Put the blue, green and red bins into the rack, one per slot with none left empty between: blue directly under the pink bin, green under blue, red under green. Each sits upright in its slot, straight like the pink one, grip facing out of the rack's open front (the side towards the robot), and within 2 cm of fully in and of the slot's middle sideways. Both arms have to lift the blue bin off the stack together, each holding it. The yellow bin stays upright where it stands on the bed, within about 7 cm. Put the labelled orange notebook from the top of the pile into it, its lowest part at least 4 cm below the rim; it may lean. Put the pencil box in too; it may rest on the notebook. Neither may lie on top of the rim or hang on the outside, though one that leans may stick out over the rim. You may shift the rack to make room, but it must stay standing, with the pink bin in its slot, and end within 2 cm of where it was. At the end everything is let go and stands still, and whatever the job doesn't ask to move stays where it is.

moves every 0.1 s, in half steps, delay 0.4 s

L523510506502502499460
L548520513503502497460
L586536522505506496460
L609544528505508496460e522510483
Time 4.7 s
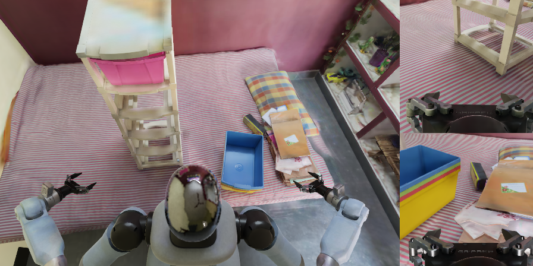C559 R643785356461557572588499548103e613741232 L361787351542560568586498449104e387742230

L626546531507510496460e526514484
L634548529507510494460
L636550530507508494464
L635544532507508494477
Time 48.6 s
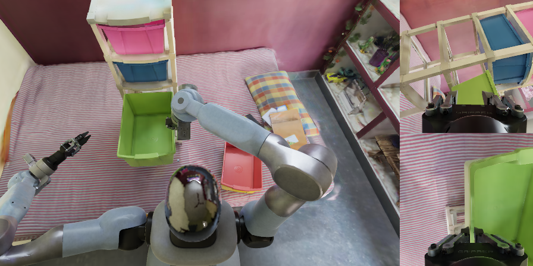C559 R476697372478592532403479492008e565612295 L381712376564500577520403483043e370661254

R491498519
R492498521
R496500520e508518539
R496500516e513520542
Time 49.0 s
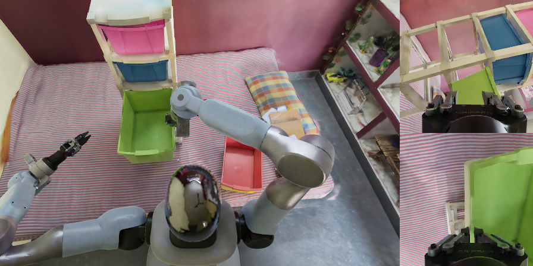C559 R476697376478592533402480492008e568615303 L381712376564500577520403483043e370661254

R493500506
R496500501
hold
hold
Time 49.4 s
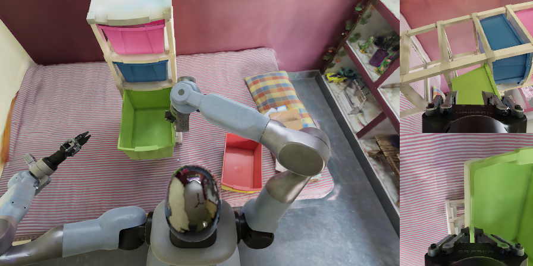C559 R475697380478592532402480492008e569618310 L381712376564500577520403483043e370661254

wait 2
R497500511
R495502526500502500493
R492504557
R491504580e488536571
R488504600501504502493e487550588
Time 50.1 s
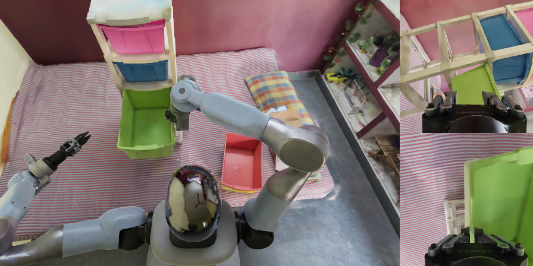C559 R475697381477592532403479491008e570619313 L381712376564500577520403483043e370661254

R483504603
R484502607
R487500608e462556574
R492502598e469560572
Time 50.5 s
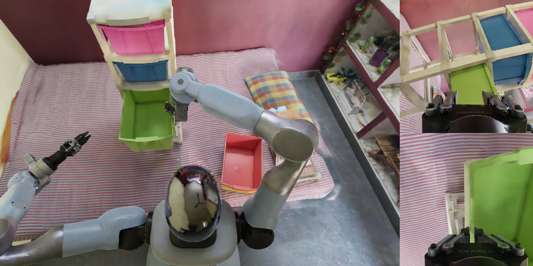C559 R474698393478592533402480492008e567623321 L381712376564500577520403483043e370661254

R485504582
R487500554
R494502537
R499502519e498522520
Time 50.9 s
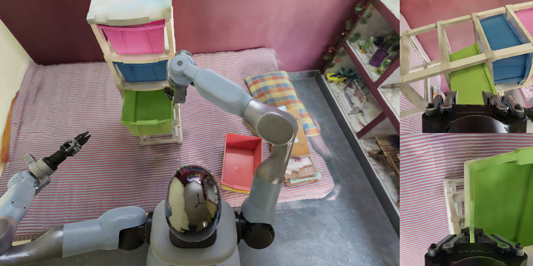C559 R472699414478592533402480493008e561633335 L381712376564500577520403483043e370661254

R500502506e502516514
R495500497
hold
hold
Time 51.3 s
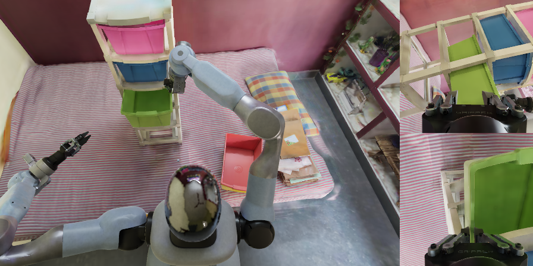C559 R470699424478592533403479493008e556639342 L381712376564500577520403483043e370661254

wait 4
R499498498500500500519
R499498498500500500519
R507480489500500500516
R513462481500500500505
R503448455502502506500e536484481
